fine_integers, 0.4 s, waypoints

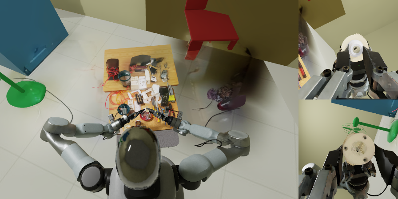R 437 -39 230, 45 88 15, 26 3 -97, 40. L 433 -8 230, 42 -89 16, -45 -5 89, 17. Camera -19 -21 1247, 47 -3 -88, -4 -100 1
43734,-3878,23005,-14371,1811,-5638,3982,43333,-766,22977,14484,-49,7268,1723

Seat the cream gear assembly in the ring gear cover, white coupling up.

43723,-3885,22980,-14385,1808,-5640,6154,43306,-723,22987,14467,-69,7218,878
